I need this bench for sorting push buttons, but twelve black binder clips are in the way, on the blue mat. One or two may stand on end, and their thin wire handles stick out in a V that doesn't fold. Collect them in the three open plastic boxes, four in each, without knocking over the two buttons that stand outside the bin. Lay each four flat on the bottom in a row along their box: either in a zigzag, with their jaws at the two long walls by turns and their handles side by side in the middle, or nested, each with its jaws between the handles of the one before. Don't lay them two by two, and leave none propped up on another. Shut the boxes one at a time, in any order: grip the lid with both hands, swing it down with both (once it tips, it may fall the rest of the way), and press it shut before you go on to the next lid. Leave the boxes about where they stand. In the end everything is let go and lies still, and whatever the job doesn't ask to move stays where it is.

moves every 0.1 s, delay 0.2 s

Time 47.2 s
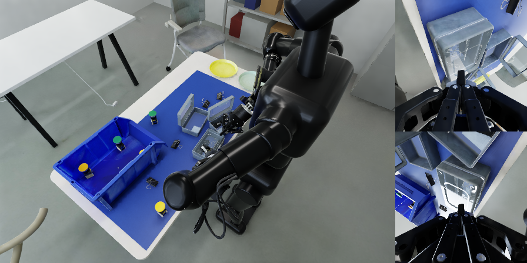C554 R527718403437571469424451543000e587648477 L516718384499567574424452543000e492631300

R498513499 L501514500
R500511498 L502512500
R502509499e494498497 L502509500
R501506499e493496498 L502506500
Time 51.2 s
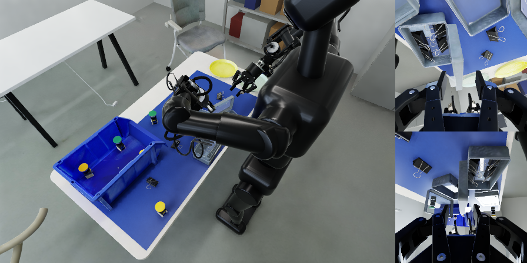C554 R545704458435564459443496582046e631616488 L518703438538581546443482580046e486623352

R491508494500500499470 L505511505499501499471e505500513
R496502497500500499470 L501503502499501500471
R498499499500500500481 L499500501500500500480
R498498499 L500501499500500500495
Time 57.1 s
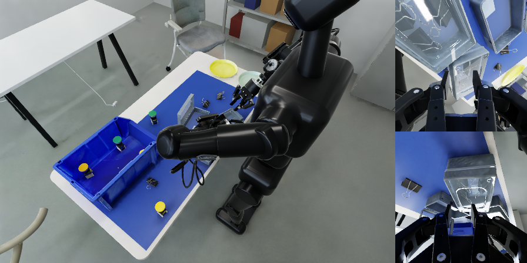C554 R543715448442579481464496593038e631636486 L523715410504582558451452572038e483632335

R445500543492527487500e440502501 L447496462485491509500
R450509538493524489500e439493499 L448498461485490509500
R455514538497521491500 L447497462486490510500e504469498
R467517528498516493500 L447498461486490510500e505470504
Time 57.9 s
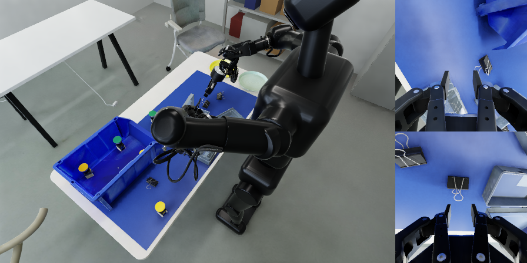C554 R511722477461592496526516595038e595640484 L481713377472595516441470575038e484606330

R500499502 L449509464488493512500
L454513467490494511500
L460517468491494509500
Re494485501 L470516475493496506500e499513520
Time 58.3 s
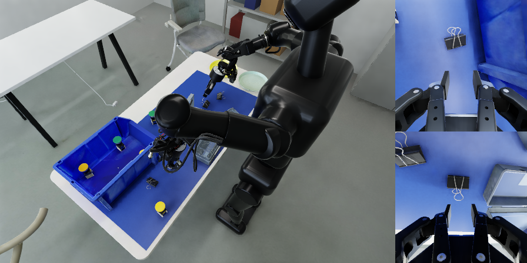C554 R511722477461592496526515595038e592636484 L461716362457590495436474572038e485604336

Re492482501 L477513481494497505500e500509522
R499498503 L487506493497500503500
L496503500
hold
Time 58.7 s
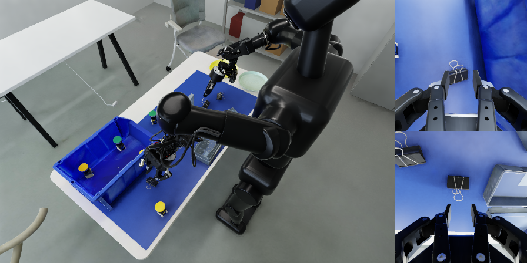C554 R511722477461592496526515595038e591633484 L450722352450585484433475570038e484608342

hold
hold
hold
hold
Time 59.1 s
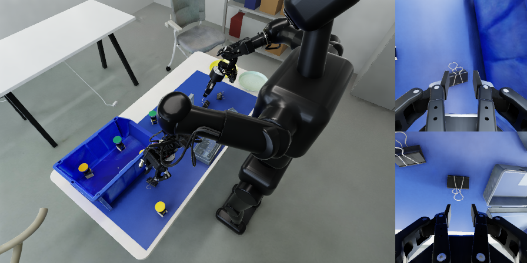C554 R511722477461592496526515595038e590633484 L449722352450585483434475570038e484609343

hold
hold
L496514499
L492528497
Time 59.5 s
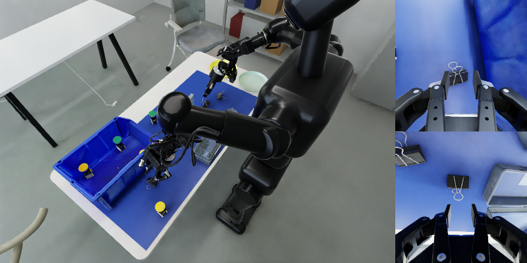C554 R511722477461592496526516595038e590632484 L449722352450585484434475571038e484610343

L494531497
L495526498e502521517
L497517500500500500491e504512519
L497509500500501501491
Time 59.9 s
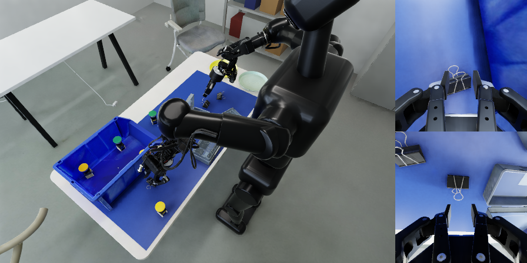C554 R511722477461592496526516595038e590632484 L446733351450585484433474570038e484617345

L499504501500500501477
L500502499500499500482
L500500500500500500489
L500500500500500500493
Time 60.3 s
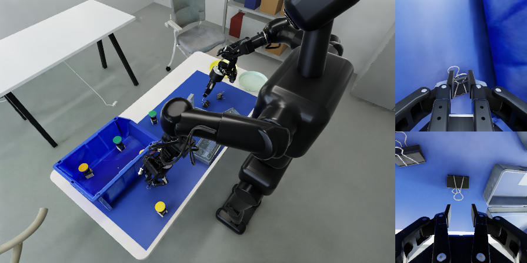C554 R511722477461592496526516595038e590632484 L445735351449585484434474570022e484620349

L501500500500500500493
L501500499500500500493
hold
hold
L500485499
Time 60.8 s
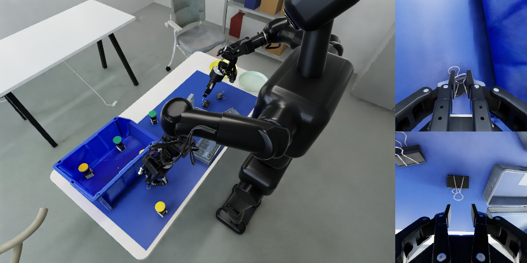C554 R511722477461592496526516595038e590632484 L445735351449585484434474571020e485619349

L500471500
L508463514500506498490e509460512
L521464527499513495490e515457520
L531476542499520494490
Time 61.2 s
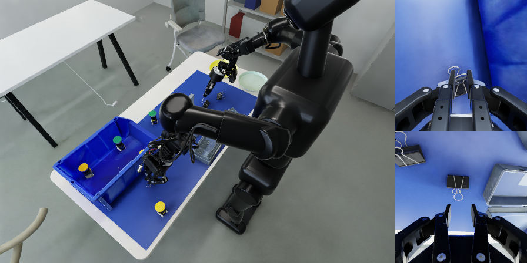C554 R511722477461592496526516595038e590632484 L447728352450585485435475571020e485614349

L535487548500523494504
L537495551500526494500
L535496554500527495490e519490529
L533497554500528496490e518493527
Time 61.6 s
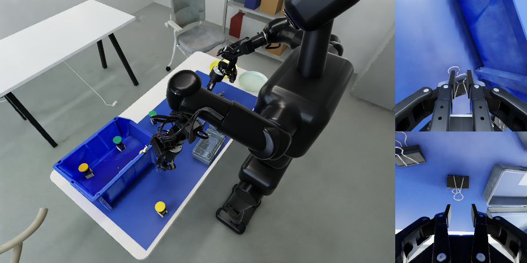C554 R511722477461592496526516595038e590632484 L459720368455589497455480587020e491602357

L531498555501529497504
L531499554502528498500
L530499555502528500490
L530499556503528502490e508505513
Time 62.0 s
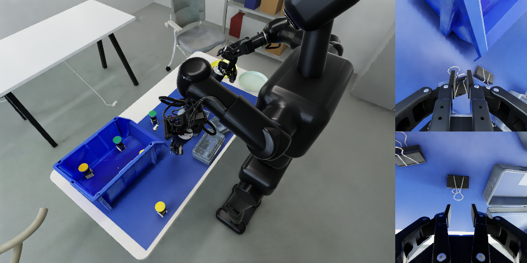C554 R511722477461592496526516595038e590632484 L474720392464592517496480598020e498600367

L529500557504528502504e504509509
L528502554504526503500
L528503554504525504490
L528503552504522504490e506516513
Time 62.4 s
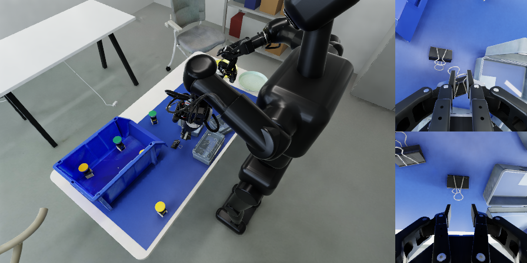C554 R511722477461592496526516595038e590632484 L484719412470589533531476592019e501602372

L525503548504519504504e501518508
L517503536503513503500
L514503528502510503490
L508502515501505502490
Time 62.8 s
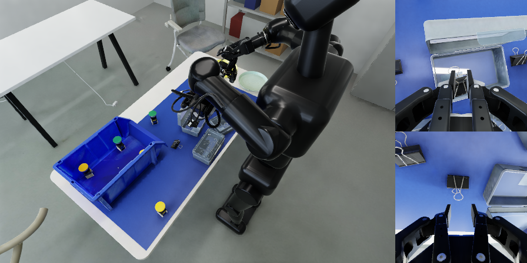C554 R511722477461592496526516595038e590632484 L495720434478585547559473576019e504608378

L505502505500502500504e495505497
L501501500e493503495
L498500499500499500490
L498499500
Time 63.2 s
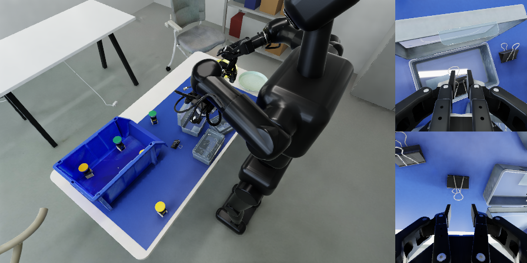C554 R511722477461592496526516595038e590632484 L498721438479585549563474573020e505610379

L499500500500499500504
L499500500
L499500500500500500490
hold
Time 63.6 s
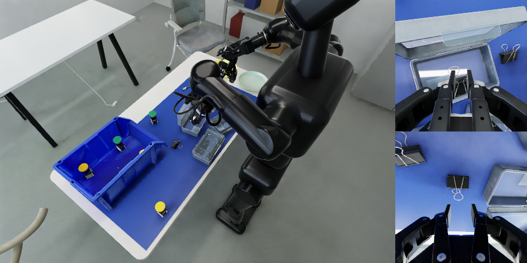C554 R511722477461592496526516595038e590632484 L497721438479585549563474573020e504610379

L500510498499500500504
L500520497
R498514500 L505525495499500500490
R495528500e485509491 L509524495e490528494
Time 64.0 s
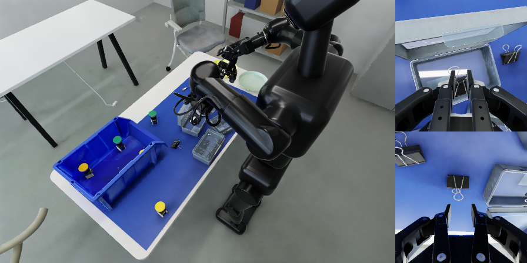C554 R511722477461592496526516595038e590632483 L497723437478585548563474573020e504612379

R497532498e483509489 L509520497500501500504e488526490
R497526499 L503517497
R497516499500500500490 L500510499501499499490
R501512499500500499490 L501507500
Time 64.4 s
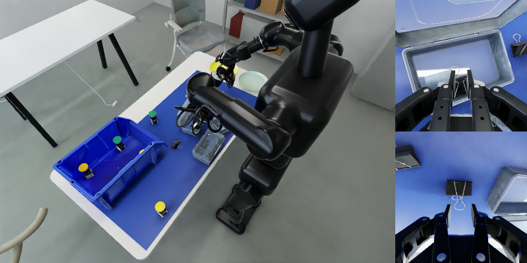C554 R509731477461592496526516595038e586635481 L499732436478585548563475573020e502621378

R501506500500500500477 L501503501500500500514e494509493
R501503500500500500483 L500501501500500501512e494507494
R501502500500500500490e498497499 L499500500501499500509
R501501500500500499493
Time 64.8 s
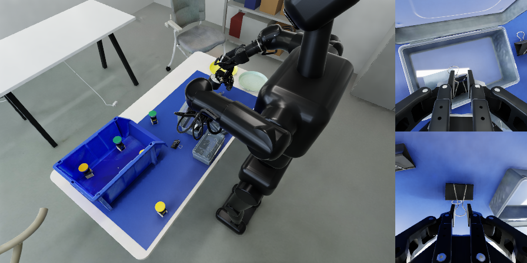C554 R508735477461592496526516595022e584637479 L500734436478585548563475573025e500625377

R502501500500499499493
R502501500500500499493
R502501500
hold
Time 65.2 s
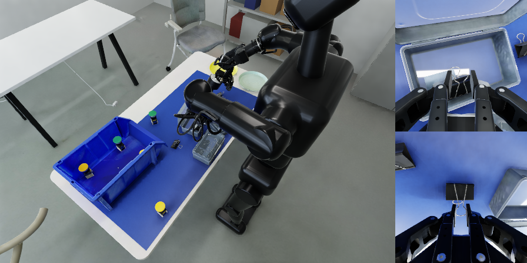C554 R508735477461592495526516595020e583637479 L499734436478585548563475574030e500625376

R501485500 L502482495
R501468500 L504464490
R491462479 L488464476496494496500
R485466456 L473474463492488492500e476471463
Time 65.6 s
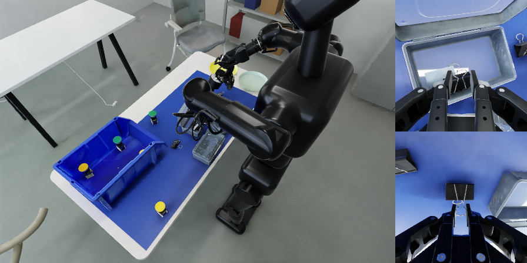C554 R509732476463593495527516595020e583635480 L501730434479585548563474573030e498622374

R484480440499498502490 L460487456489483491508e476482460
R484490441500497502490 L457495456489481490508
R488496451499498501504e478499485 L459499459490482492505
R489495461e481497486 L462500462491484494500
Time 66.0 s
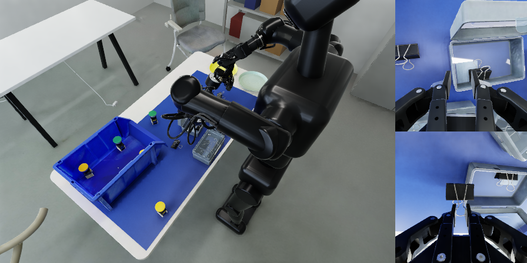C554 R505722461462592497527515595020e581630479 L491722419482592534547478586035e491612363

R494497482501499500490 L471501470493489496500
R497498492 L477501476495492498500
R498498499500500500504 L489501486497496499500e501495501
R498498500 L495500494e503495505
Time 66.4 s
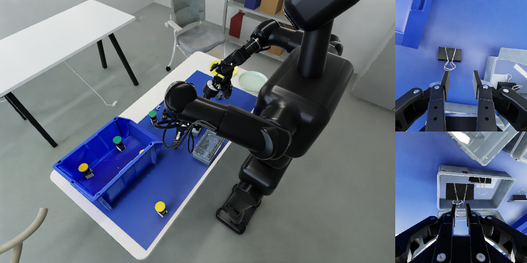C554 R502722448461592495526516595020e575630475 L478722406485597520528484595038e488610355

R498498500500500501490 L499499502
R498498500
R499499500500500500504
hold
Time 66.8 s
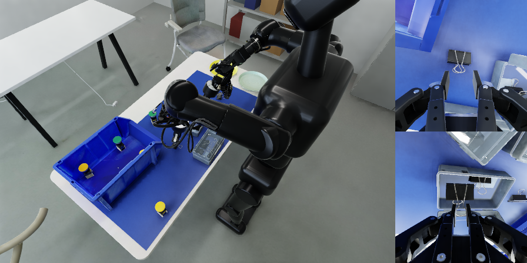C554 R502721448461592495526516595020e575630475 L476722403485597518525486596038e488609355

R500500500500500500490
hold
R500500500500500500504
R500510500 L500514501
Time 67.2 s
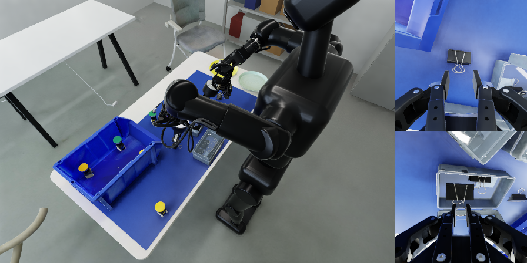C554 R502721448461592495526516595020e575630475 L476723403485597518525486596038e488609356

R501519500500500500490 L499528503
R507525500 L500531501
R511524500500500500504 L500526501
R509520500 L500518500500499499491
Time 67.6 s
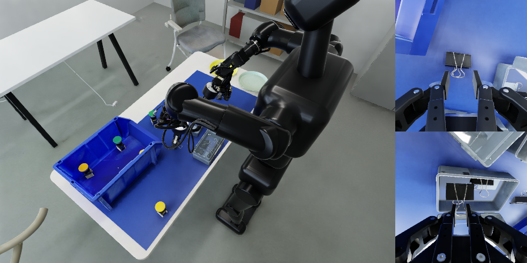C554 R502726448461592495525516595020e575632474 L476729405485597518525486596038e488613357

R506517499499500499490 L501512499499499499491
R502511499 L500505499499500500477e502502505
R501508500500501500504 L501502499500500500482
R500504499500500500514 L501500500500500500489
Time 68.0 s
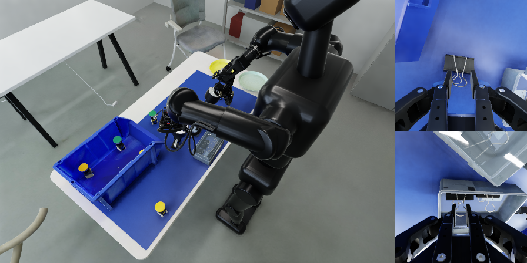C554 R504733448461592495525516595020e575636474 L475735405485597518524486596027e488619359

R501502500500500500511 L501500500500500500493
R500501501500500500508 L499500500500500500493
L499500499500500500493
hold
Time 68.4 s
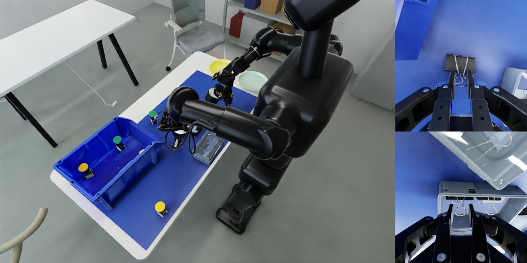C554 R504734448461592495526516595030e575637473 L476735405485597518525486596020e489619360

hold
L500487499
L500474500
R505481500 L507469509
R509462501 L518472518502501500490
R506460504505489502500 L529479532502502499490
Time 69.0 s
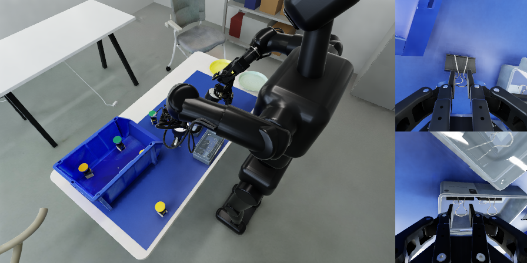C554 R505733448461592495526516595030e576636474 L476729405485597518524486596020e489614360

R505471507510478502500 L533486542502502499490e517493527
R509484512513472501509 L530491546503503499490e519499530
R511489517514470502509 L525494543502503500490
R514494520514470502505e506473504 L518497534
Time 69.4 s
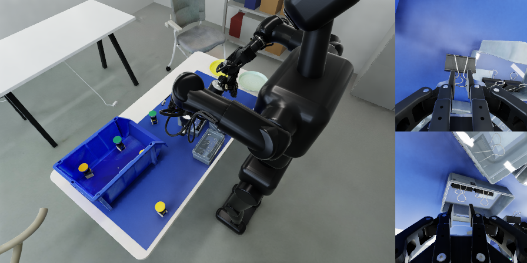C554 R508721450461592495505507600032e579627478 L487722418487597521525483595020e493610365

R514497519514470501500e504474502 L514500528501501500490
R513497519515469501500 L507501514
R513498518514469501500 L505502504
R513499518514470501500 L502501500
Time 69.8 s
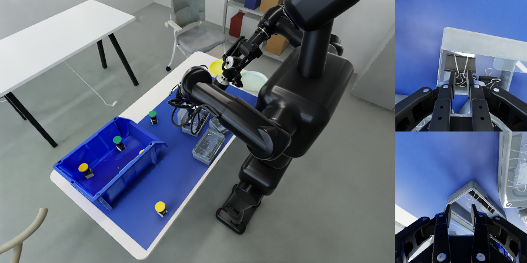C554 R514719457461592497460486591038e581618480 L492720430487596523527481594020e498612373

R512499517514470501500 L502501500
R512499516514469501500
R512500517514469501500 L502501500
R512500517514470500500
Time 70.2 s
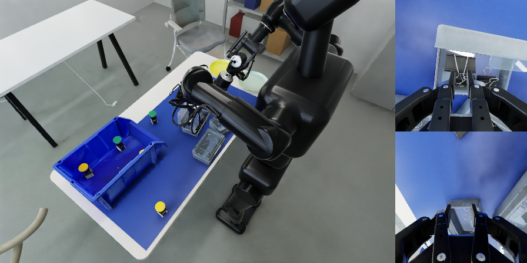C554 R519719464460592498425469559038e582611480 L493721431487596523527481594020e499612374

R512500516514470500500
R512500515515469501500
R512501515514469501500
R512501515514470500500
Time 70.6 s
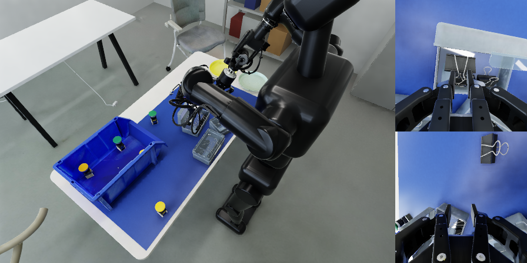C554 R523720470460592499409460512038e582607479 L493721431487597523527481594020e499612374

R511500518515470501500
R510500517514469501500e503496500
R512501517514470500500e503498501
R512501519514470500500
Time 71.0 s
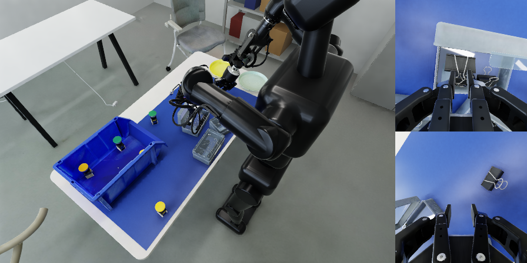C554 R529721477460591500415462462038e582604478 L493721431487597523527481594020e499612374

R512502519514470500500
R512502520514470501500
R513502520514470501500
R513503518513474500500
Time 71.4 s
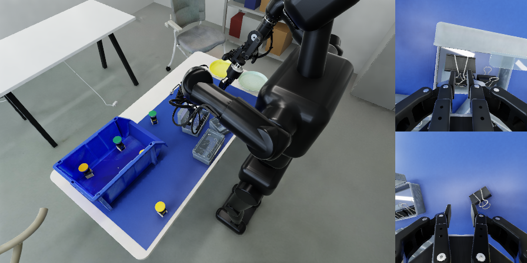C554 R534722484459591500442474422038e582603478 L493721431487597523527481594020e499612374

R512503516511478499500
R507502508506488499500
R501501503501497500500
hold
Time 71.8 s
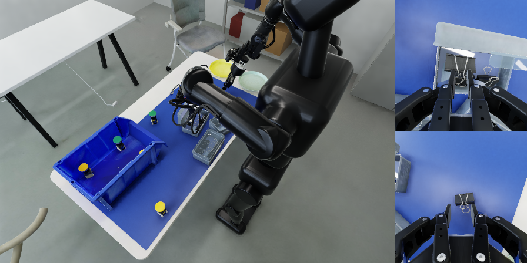C554 R539723491459591501473489404038e581604477 L493721431487597523527481594020e499612374

hold
hold
hold
R497514499 L499510500
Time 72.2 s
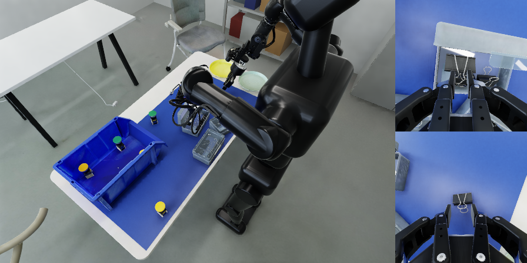C554 R539723492459591501474490404038e581605477 L493721431487597523527481594020e499613374

R494528499 L498520499500501499490
R495530497 L495525499
R495525498 L490523499
R496516499501500500491 L492519500
R498510499500500500491 L496516500
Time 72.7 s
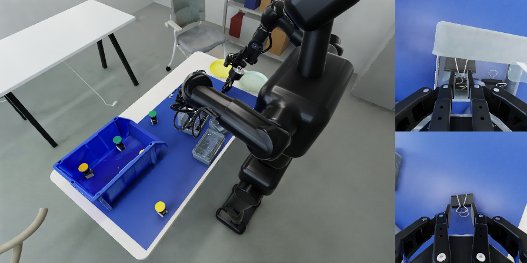C554 R537732491459591501475489404038e579612478 L492728431489597523528481594020e499618375

R498504499500500501477 L499511501
R499502499500500501482 L499507500
R499501499500500500489 L499503500501500501514
R500501498500500500493 L499501500501500501511
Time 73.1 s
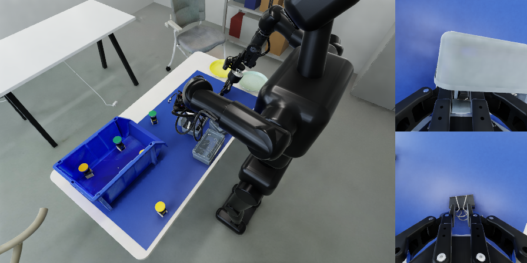C554 R536735492458591501475490404022e578616477 L490733431489597522527481594020e499623375

R500501498500500500493 L500500500500500500508
R500501498499500499493
hold
hold
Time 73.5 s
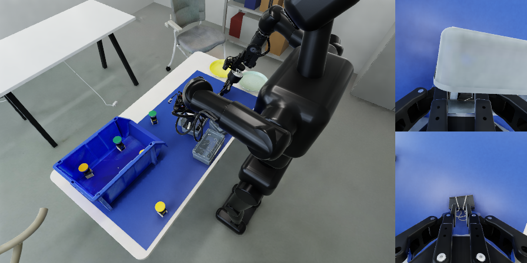C554 R536735492458591502475490404020e578616477 L491734431488597523527481594030e499624375

R501486498
R501472498
R487465487501502501490 L501480497e492484491
R476467473501505501490 L502459494501499500500e489466486
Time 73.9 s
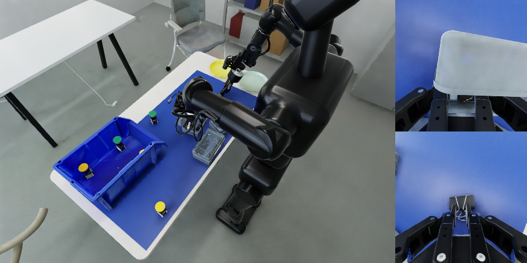C554 R537732491459591500475489404020e578613477 L490734431488597523527481594030e498622374

R465480456499505501504 L496453481507488495500
R462492451499506500500 L494460465512479489500
R462498447499507499490 L492466454514473484516
R462498448500507500490e481506481 L492467451514470482516
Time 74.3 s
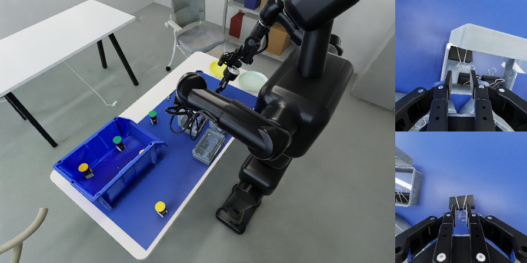C554 R527722480459591505467490406020e574604471 L492721425491596527517475595030e493613365

R462498448500506501490e482510483 L491468451513470480511
R462499448499507501490 L491469453513470479500
R465499452499506500490 L491469454512471478500
R467499456500505500490 L491469452511471477500
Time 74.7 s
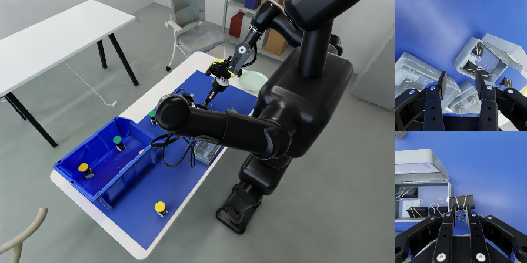C554 R512722461460591510456490411020e566606463 L491708406503590542471460587046e485605335

R475499466500504501490e489517487 L490470450509473477500
R480500472500502501490e493516493 L490471450508476477500
R491501486 L490475460506481483500
R497500493 L490481469505486489500
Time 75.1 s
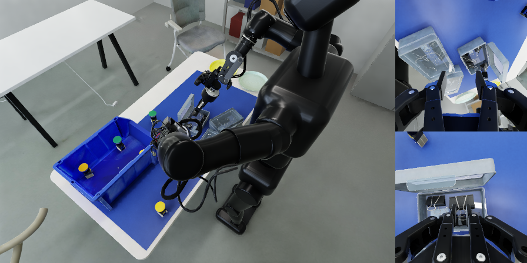C554 R500721445460591513450490414020e560611455 L489697387514581557429468563046e492603305

L495489484503493495500
L495496494501497499500
L498498500
hold
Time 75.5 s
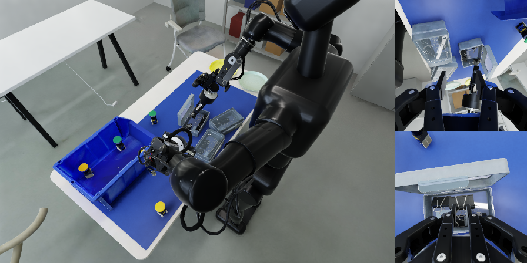C554 R498721443460591513449490414020e559613454 L487691376516576563416476550046e500604292

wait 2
R499510501 L496503520500499499500
R499520501499501499490 L493508540499498497500
R497525503 L493513555498498496500
R493524505 L492515560498498496500
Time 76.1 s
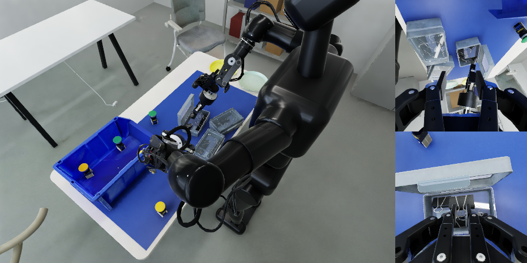C554 R498723443461591513449490415020e559615454 L485691381516575564415477547046e497604296

R494520504e501525503 L493515563498499496500
R497517503e503522505 L493515563498498496500
R500512501 L494515559498498496500
R500507502 L495514555498499496500
